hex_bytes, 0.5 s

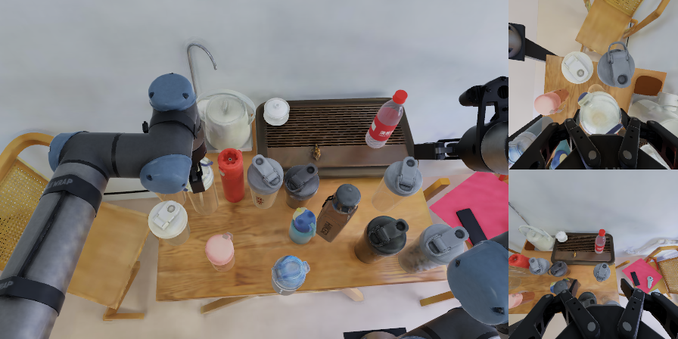R 354 579 336, -2 87 49, 100 -1 7, 88. L -141 779 380, -1 100 0, -23 0 97, 79. Camera 997, 0 89 45, 100 0 0

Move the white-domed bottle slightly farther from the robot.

8008008008008008000007F087C8B78028018098C9
